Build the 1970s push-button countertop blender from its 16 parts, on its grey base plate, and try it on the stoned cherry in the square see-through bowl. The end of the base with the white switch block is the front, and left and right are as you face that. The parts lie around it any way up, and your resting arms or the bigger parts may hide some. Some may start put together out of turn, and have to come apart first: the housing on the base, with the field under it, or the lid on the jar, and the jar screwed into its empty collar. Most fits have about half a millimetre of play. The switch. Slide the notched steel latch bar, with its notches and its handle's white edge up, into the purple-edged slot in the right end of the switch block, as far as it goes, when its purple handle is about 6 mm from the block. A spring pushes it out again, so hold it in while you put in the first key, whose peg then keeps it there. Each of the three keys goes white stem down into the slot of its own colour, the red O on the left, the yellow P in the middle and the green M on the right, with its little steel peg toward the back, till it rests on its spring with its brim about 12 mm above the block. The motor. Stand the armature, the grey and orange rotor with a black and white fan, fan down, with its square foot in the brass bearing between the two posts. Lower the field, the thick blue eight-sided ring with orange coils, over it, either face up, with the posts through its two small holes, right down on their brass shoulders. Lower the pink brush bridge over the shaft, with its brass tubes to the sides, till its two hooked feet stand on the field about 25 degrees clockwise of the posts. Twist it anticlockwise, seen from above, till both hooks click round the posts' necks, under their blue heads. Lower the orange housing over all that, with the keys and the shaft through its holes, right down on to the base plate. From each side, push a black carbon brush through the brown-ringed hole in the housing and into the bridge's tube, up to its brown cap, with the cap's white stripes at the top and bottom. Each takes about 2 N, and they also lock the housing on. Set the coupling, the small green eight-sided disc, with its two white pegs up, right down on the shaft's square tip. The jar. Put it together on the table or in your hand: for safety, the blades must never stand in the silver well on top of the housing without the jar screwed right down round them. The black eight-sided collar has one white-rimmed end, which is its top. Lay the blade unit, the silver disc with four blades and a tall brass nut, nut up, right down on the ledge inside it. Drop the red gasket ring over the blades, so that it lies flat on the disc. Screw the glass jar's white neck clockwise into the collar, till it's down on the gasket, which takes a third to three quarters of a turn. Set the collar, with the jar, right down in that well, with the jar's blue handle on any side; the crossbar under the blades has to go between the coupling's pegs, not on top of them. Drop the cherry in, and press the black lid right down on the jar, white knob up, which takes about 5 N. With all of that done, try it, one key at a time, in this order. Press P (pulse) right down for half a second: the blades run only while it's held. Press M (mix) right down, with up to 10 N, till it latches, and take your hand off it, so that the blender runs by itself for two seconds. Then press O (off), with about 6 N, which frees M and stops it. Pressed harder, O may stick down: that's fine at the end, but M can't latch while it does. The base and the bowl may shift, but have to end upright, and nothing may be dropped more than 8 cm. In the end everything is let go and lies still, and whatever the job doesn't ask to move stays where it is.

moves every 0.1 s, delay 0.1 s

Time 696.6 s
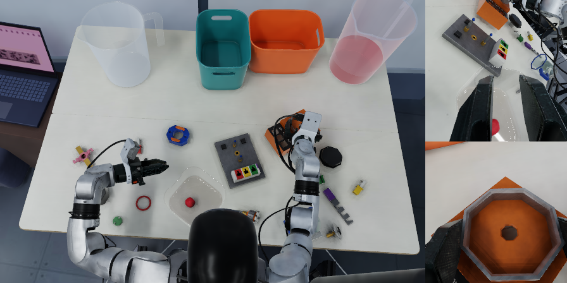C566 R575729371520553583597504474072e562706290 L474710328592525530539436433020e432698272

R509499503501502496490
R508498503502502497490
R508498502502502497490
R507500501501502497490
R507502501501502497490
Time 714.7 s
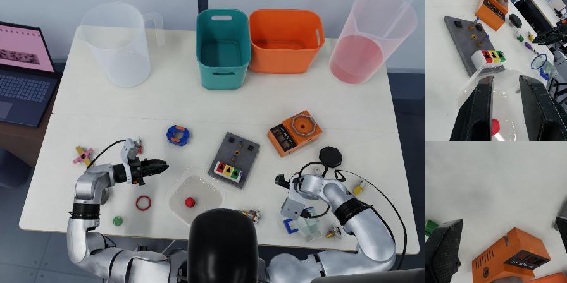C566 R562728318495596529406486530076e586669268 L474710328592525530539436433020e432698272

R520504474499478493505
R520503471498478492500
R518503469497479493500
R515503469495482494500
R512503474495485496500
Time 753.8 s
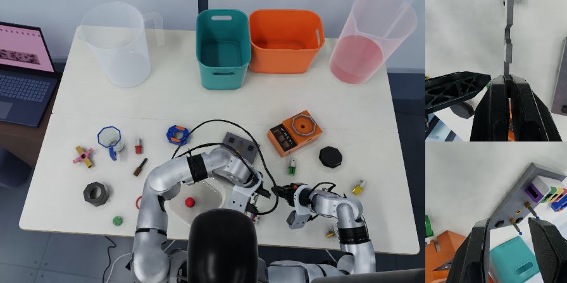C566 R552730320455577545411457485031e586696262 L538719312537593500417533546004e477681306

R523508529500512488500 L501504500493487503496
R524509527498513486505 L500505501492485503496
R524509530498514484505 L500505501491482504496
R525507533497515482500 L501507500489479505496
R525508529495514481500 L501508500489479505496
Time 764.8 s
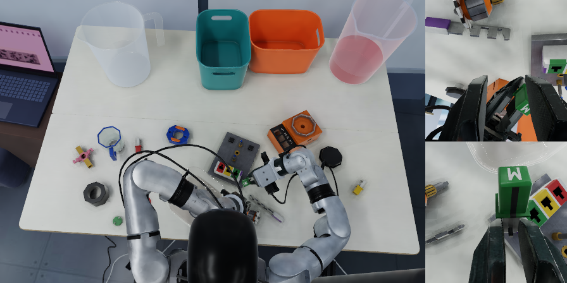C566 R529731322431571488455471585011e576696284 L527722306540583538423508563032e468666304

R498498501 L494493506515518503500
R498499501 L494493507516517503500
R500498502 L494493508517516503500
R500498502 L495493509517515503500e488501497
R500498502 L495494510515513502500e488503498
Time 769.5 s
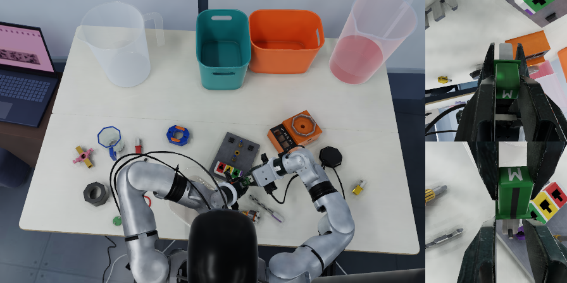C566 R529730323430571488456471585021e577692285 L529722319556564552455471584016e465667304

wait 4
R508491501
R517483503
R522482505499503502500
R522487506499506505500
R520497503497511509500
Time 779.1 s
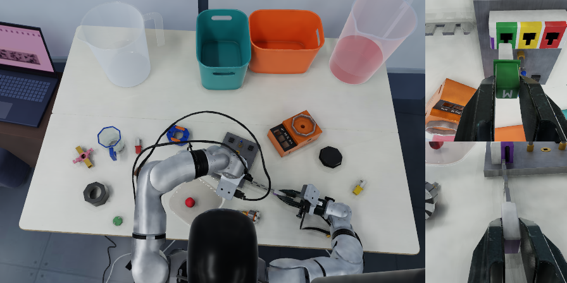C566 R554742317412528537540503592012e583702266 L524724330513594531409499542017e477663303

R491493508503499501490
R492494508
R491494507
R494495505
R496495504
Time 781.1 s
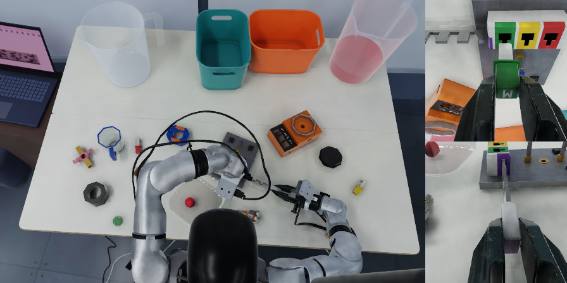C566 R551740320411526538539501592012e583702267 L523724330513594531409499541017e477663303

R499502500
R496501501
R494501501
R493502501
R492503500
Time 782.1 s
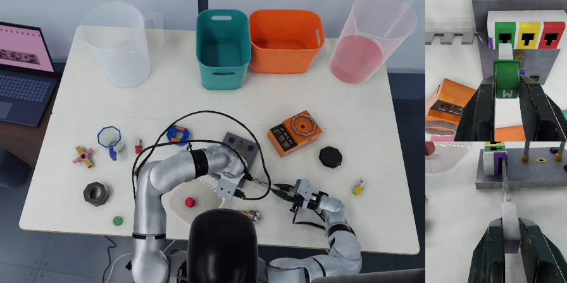C566 R550741321412527539540500591012e582702268 L523724330513594531409499541017e477663303

R495501499
R494501499
R494501500
R495501499
R496501499
R495501499
R496501499
R496501499
R495501499
R495501499
R496501499
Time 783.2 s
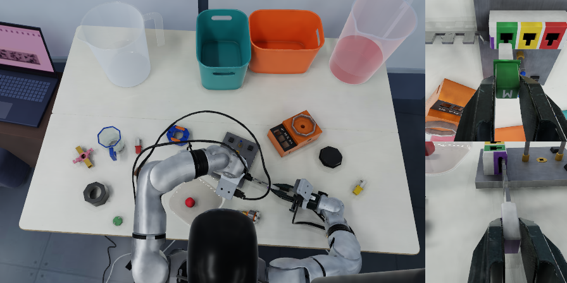C566 R550741321412527539540500591012e582702268 L523724330513594531409499541017e477663303

R497500499
R497500499
R498500500
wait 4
R503500498
R506500497
R509499497
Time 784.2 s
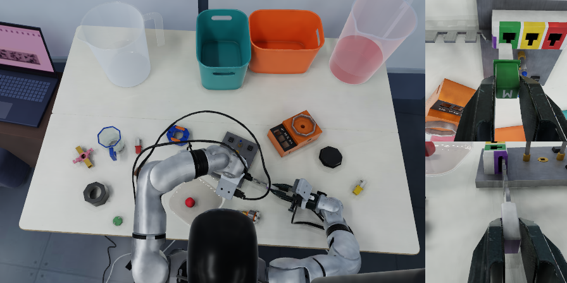C566 R549741321411526538539501592012e582703268 L523724330513594531409499541017e477663303

R513499498
R508499501500503500490
R503498504500504500490
R501498504500503500490
R502500502
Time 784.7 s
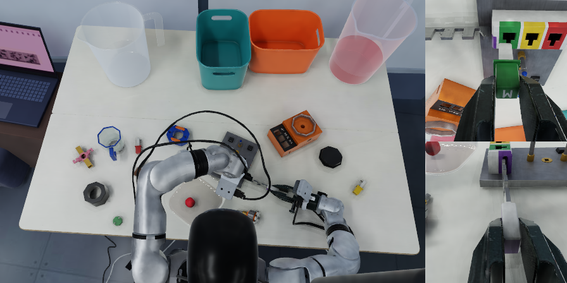C566 R549741321411526537538501592012e582703268 L523724330513594531409499541017e477663303

R505501501
R505500501
R505500501
R505500501
R504500501
R504500500
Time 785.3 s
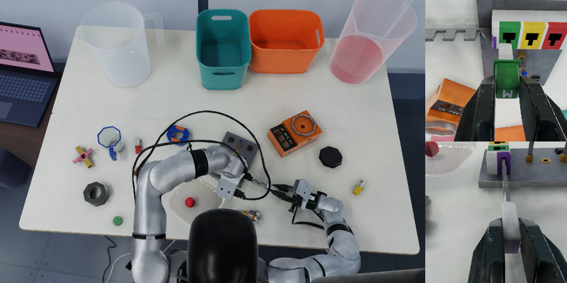C566 R549741321411526537539501592012e582703268 L523724330513594531409499541017e477663303

R503500500
hold
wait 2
R500500498500502501490
R499499496501503501490
R498498496
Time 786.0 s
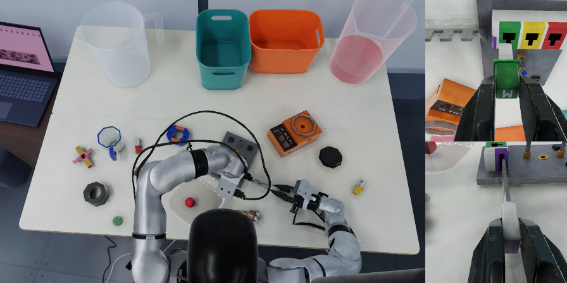C566 R550742320412527540541501591012e583702267 L523724330513594531409499541017e477663303

R497498498
R497498500
R498499499
hold
hold
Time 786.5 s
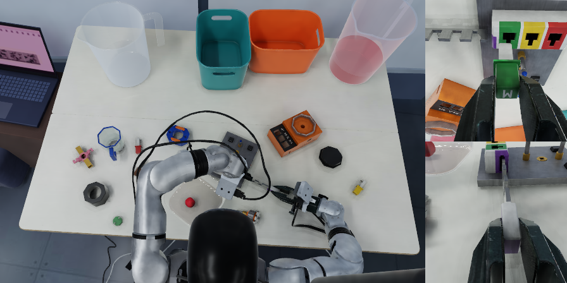C566 R550741320412526541542500591012e583702266 L523724330513594531409499541017e477663303

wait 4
R499500500
R498499500
R496499501
R495500501
R494502502
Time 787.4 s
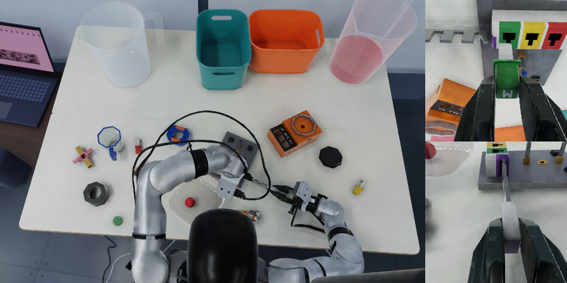C566 R549740320412525541542500591012e583702266 L523724330513594531409499541017e477663303

R494501503
R495501502
R496501501
R497500501
R497500501
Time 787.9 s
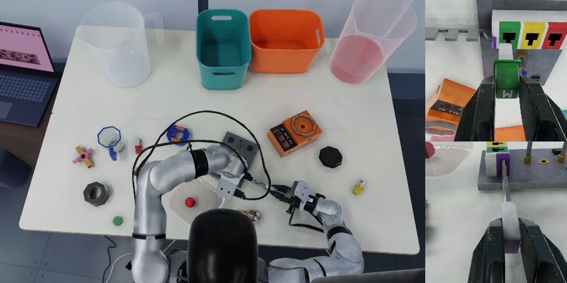C566 R548741321413526541542500591012e583702266 L523724330513594531409499541017e477663303

R498500501
R498500501
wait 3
R494500503
R489500504500499500490
R485500505
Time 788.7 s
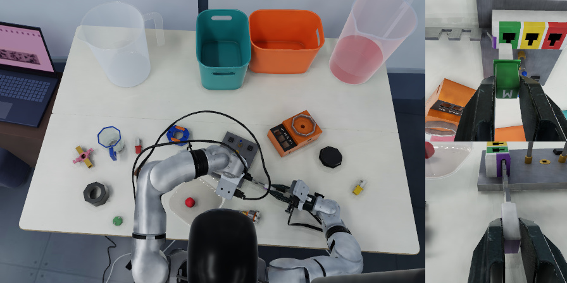C566 R546741322412526540542500591012e583702267 L523724330513594531409499541017e477663303

R484500505
R484500505
R483500506
R483500506
R483500505
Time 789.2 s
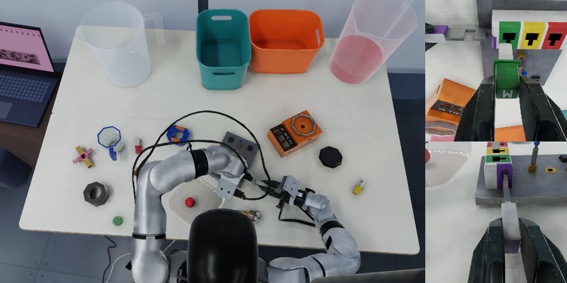C566 R540741325412526540541500591012e582703269 L523724330513594531409499541017e477663303

R484500505
R483500505
R484500505
R486500504
R489500503
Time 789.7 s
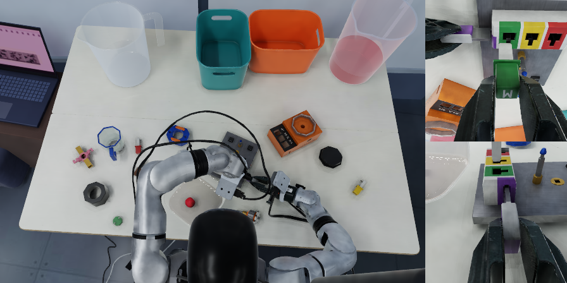C566 R533741327412526540541500591012e580703272 L523724330513594531409499541017e477663303

R493500502
R493500502
R492500502
R492499501
R493498500
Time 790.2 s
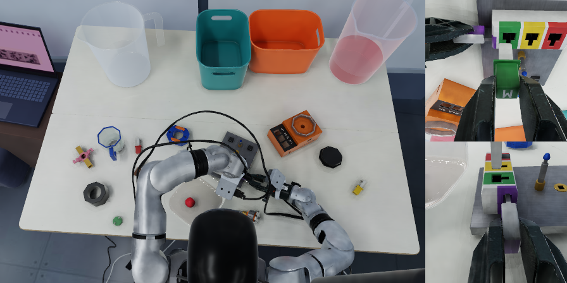C566 R530741329412527540541500591012e579704273 L523724330513594531409499541017e477663303

R494497499500499501490
R494496499501498502490
R494496499
R495496500
R494496500
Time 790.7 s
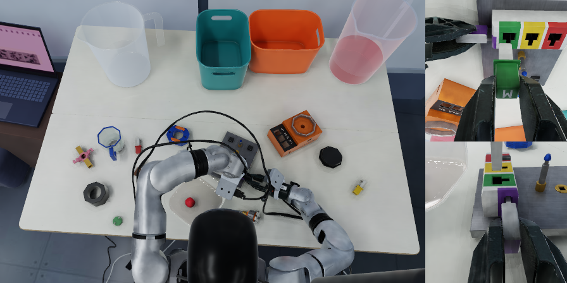C566 R530741329412527540542500591012e579704273 L523724330513594531409499541017e477663303

R494496500
R494496500
R495496499
R495497499
R496497499
R496497499
R497497499
R497497499
R497497499
R497497499
R497497499
R497497499
R497497499
R497497499
R497497499
R496496500
R494496500
R493495500
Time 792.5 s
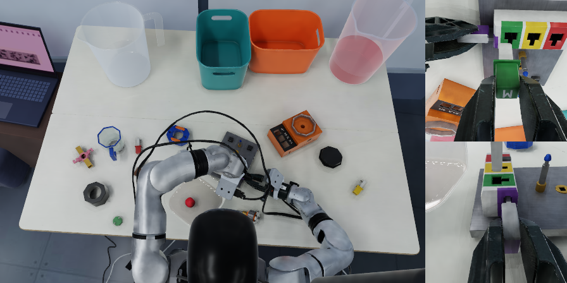C566 R529741329412526540542501591012e579704273 L523724330513594531409499541017e477663303

R493495500501498502490
R494495500502498502490
R495495500502498502490
R496495499502498502490
R496495499
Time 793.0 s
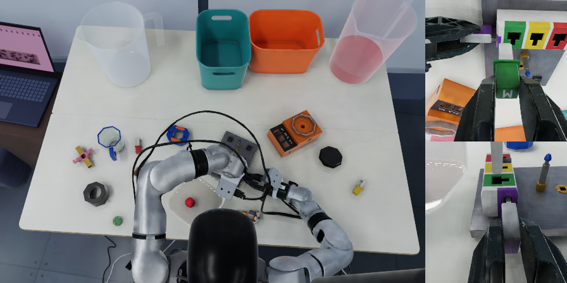C566 R529741329412526540542501591012e579704273 L523724330513594531409499541017e477663304

R496495499
R496495499
R496495499
R495495499
R495495499
R495495499
R496495499
R496495499
R496495499
R495495499 L498502501
R495495499 L496504502
R496495499 L496504502
R496495499 L495504502500501500490
R496495499 L495504502500502500490
R495495499 L496504501
R495495499 L498502500
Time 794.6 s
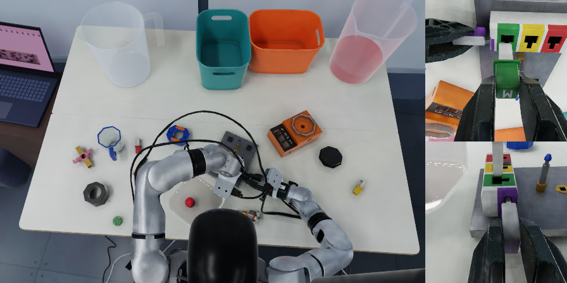C566 R529741329412526540542501591012e579704273 L521725331513594530409499542016e476664304

R496495499
R496495499
R496495499
R495495499
R495495499
R496495499
R496495499
R496495499
R495495499
R495495499
R496495499
R496495499
R495495499 L499502499
R495495499 L498503499501501500490
R496495499 L499502499
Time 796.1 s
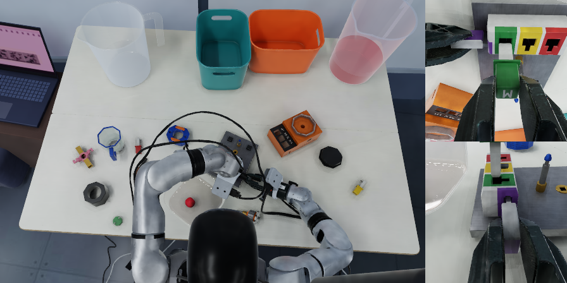C566 R529741329412526540542501591012e579704273 L521726331513594530410499543016e476664304

R496495499
R495495499 L501502500
R495495499 L501504501
R496495499 L501505501
R496495499 L501505502
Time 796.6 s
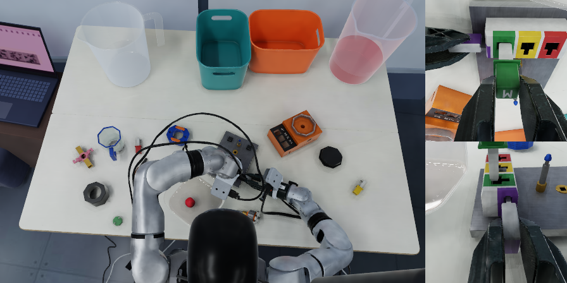C566 R529741329412526540542501591012e579704273 L520727331513594531410499543016e475664304

R495495499 L502504501
R495495499 L501503501
R496495499
R496495499
R496495499
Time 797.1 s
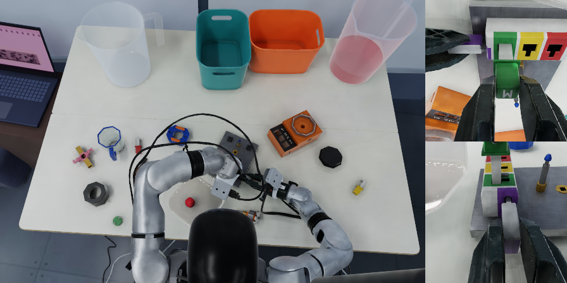C566 R529741329412526540542501591012e579704273 L521728331514594531410499543016e476665304

R495495499
R495495499
R496495499
R496495499
R495495499
R496495499
R496495499
R495495499
R496495499
R496495499
R495495499 L500503500498500500490
R495495499 L500506500497500501490
R496495499 L499505500497500501490
R496495499 L499505500
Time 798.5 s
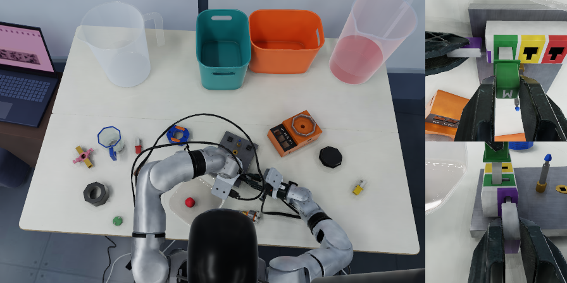C566 R529741329412526540542501591012e579704273 L521730331513595529410499543016e477666304

R495495499 L499507500
R495495499 L499506500
R496495499 L499504500
R496495499 L500503499
R495495499 L500502499
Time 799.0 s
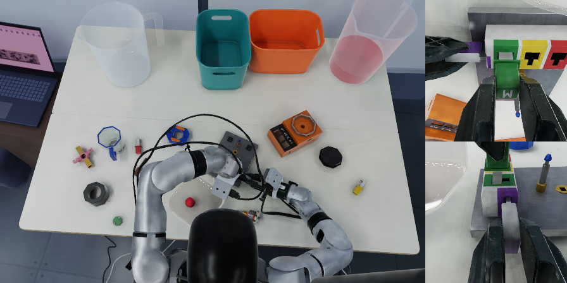C566 R529741329412526540542501591012e579704273 L521731331513595528410499543016e477667305

R496495499
R496495499
R496495499
R496495499
R496495499
R496495499
R496495499
R495495499
R496495499
R496495499
R496495499
R496495499
R496495499502498502514 L500500500500500500514
R496495499501498502510 L499500500500500500510
R497496500501499501507 L500500500500500500507
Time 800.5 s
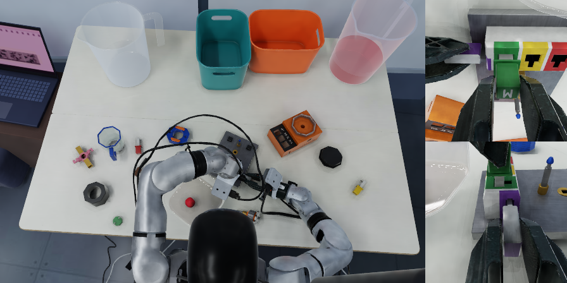C566 R527740329411524539540500592017e579704274 L521732331513595528410499543022e477667305

R505504500
R505505501498502498500 L500499502
R505504500
R504504500 L499499502
R502502500
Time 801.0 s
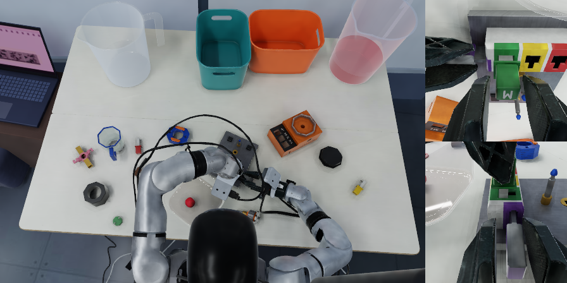C566 R527739329410524538539500592021e579704274 L521732331513595528410499543026e477667305

R505490498 L499490500
R509478496 L499481499
R512472505502507501500 L496469499500499499500
R508471516504513504500 L493464499499498498500
R507480522504516504500 L481474504499495498500
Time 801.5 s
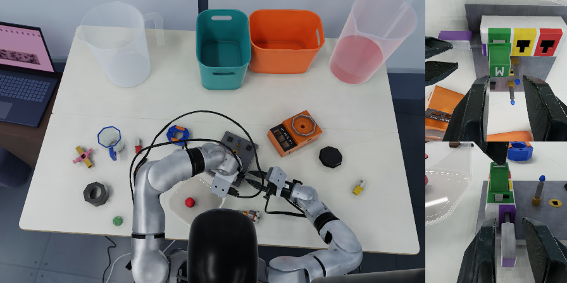C566 R531734329413526542543498590021e582699272 L519725332512595529409499542026e475664304

R508486523504517504500 L472487509499493498500
R509491521503516503500 L470495511500493497500
R510492519503516503500 L466499512500491498505
R511493517502516503500 L463503510500491499505
R512494516502516504500 L462504509500490500500
